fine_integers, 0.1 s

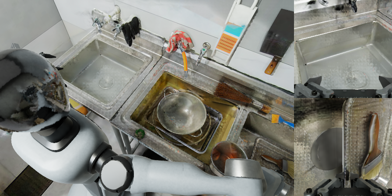R 455 -825 71, 50 -40 -77, 83 -1 55, 10. L 308 469 320, 76 -30 -58, -38 -92 -3, 102. Camera -53 -355 1132, 45 29 -85, 54 -84 -1
45516,-82507,7104,18428,16138,1568,1033,30790,46921,32049,26073,-5369,13578,10180

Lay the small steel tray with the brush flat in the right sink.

45785,-82659,4970,18457,16242,1413,0,30790,46921,32049,26073,-5368,13578,10180
